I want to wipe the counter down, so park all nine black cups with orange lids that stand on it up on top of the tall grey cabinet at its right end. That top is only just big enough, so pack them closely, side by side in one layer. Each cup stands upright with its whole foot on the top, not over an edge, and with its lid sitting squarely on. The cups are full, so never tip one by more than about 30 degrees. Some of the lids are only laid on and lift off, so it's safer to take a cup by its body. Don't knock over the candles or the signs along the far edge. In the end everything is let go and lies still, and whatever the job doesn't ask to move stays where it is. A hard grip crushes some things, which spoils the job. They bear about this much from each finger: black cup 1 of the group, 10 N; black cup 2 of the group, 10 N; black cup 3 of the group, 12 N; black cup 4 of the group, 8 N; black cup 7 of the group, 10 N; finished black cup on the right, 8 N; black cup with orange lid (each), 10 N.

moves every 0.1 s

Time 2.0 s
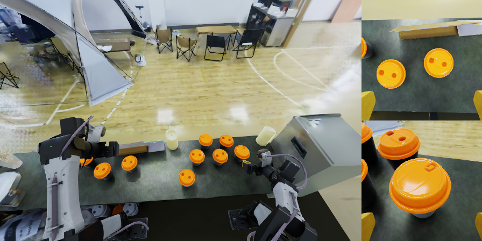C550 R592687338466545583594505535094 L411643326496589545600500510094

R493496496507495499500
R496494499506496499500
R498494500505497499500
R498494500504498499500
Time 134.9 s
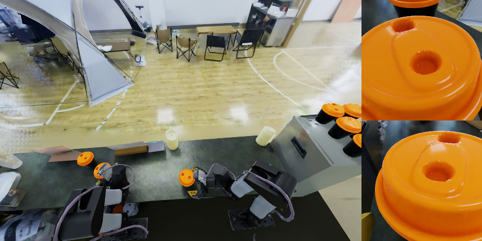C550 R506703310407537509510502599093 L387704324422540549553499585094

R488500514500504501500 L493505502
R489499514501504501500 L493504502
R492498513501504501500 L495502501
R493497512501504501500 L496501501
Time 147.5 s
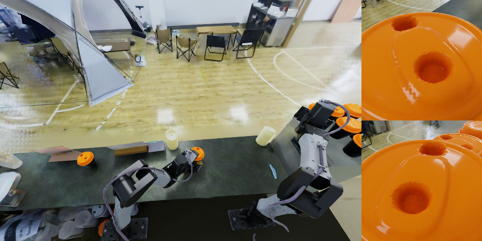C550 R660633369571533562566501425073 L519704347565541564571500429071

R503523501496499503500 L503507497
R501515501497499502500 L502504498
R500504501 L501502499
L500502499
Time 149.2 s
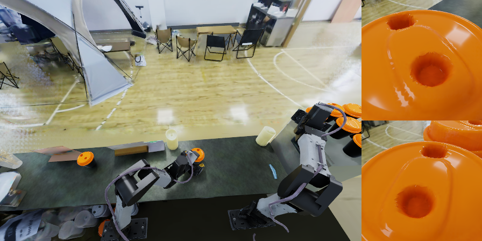C550 R661638369570537561566500425082 L520706346565542564570500429093

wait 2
R497496497 L492492495
R494493494 L485485489
R490489491 L476476484
R486486488 L472468483
R485482488 L469466484
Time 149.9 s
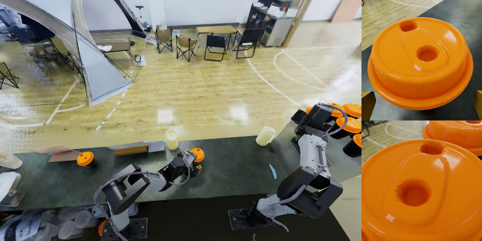C550 R659637368570538561566500425082 L514700341565543563570499428093

R486483489 L466469484
R487488490 L463472487
R488490491 L462472488
R487491492 L462473489
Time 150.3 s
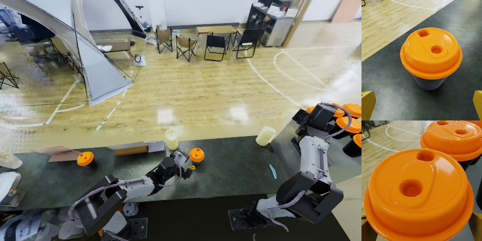C550 R658634365570537561566500425082 L504690336565543563570498429093

R486490492 L461473489
R488491493 L472482491
R488490492 L473482491
R487490490 L469485489
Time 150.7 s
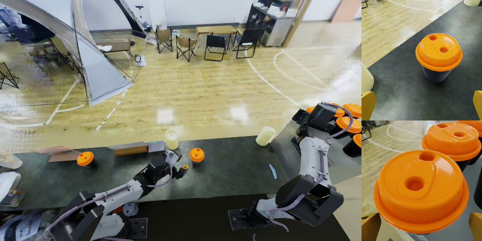C550 R655632364569537562567500425082 L494682334565542563571498429093

R486489490 L466482489
R484484487 L467476490
R482483485 L466478489
R483483486 L470482490
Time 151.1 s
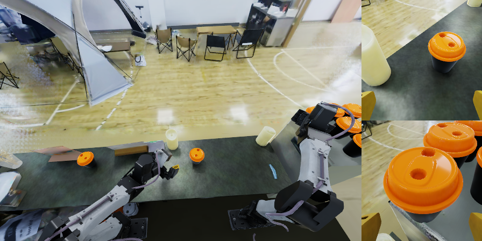C550 R652630361569538562567500426082 L483675331564543564572498430093

R483481486502502498512 L473480491502503499500
R484482487501502498512 L475481492502503500500
R486483487501503499506 L477478493503503499500
R489484489502503499500 L484475496505504498500
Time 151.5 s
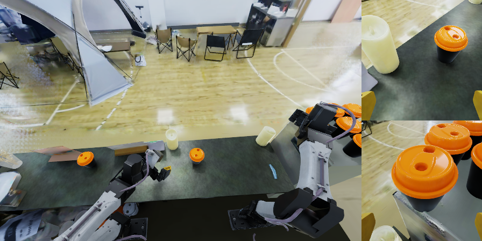C550 R648628358569539561567499426093 L474672328563545563572496431093

R491482491503503498500 L488474497506504498500
R491480491503502498500 L489478497505503499500
R491480491503502498500 L490480497505503499500
R493480492504502497500 L491480499505502499500
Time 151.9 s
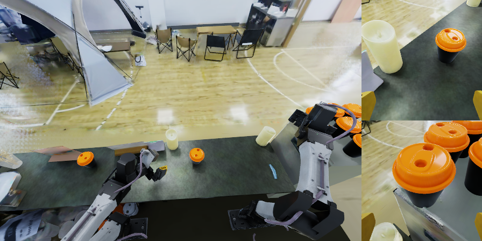C550 R646627357569540561567499425093 L470669327564544562571496430093

R493480493504502497500 L492482499505502499500
R493482493503502498500 L493483499504502499500
R493483493503502498500 L493483498504502499500
R493483493503502498500 L493483499504502499500
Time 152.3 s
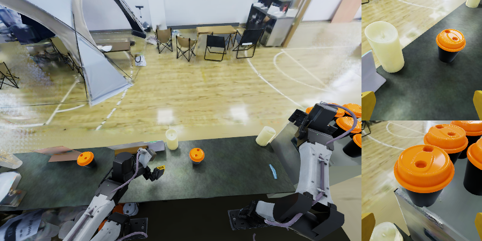C550 R646626356569539561567499425093 L468667326565544562570496429093

R494482493503502498500 L494484499505501499500
R494483494503501498500 L496486500505501499500
R495483494504501498500 L498489499504501499500
R495484495504501498500 L498490500503501499500
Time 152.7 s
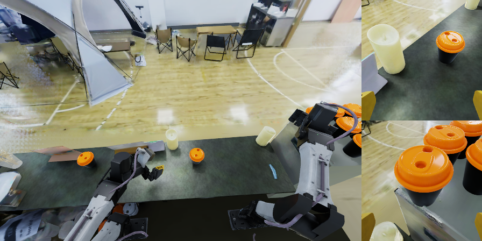C550 R645625356569539561566499425093 L467665326566543562570496429093

R495485495503501498500 L498491500503501499500
R496486495503501498500 L498490500503500500500
R496487496503501498500 L499492500503500500500
R498491497 L499494501
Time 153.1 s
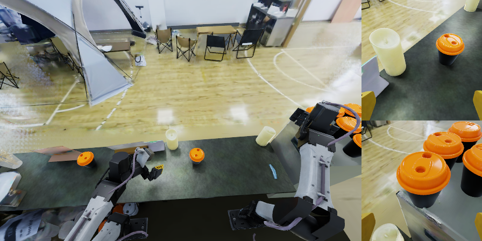C550 R644622355570536562566500425093 L467664326566542563570497428093

R499497499 L500498501
hold
hold
hold
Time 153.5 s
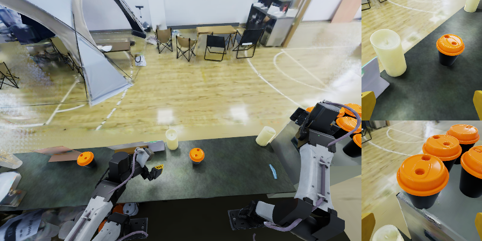C550 R644621354570536561566500425093 L467663326566542563570498428093

hold
L494502505500496500500
L476507519500486501500
L449515535499471501500
L418527545497456502500
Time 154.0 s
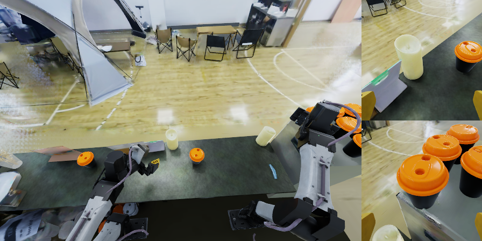C550 R644621354570536561566500425093 L457660334554536576581503441093

L389540543494443501500
L366552529492433499500
L403544512492451498500
L398543495493448496500
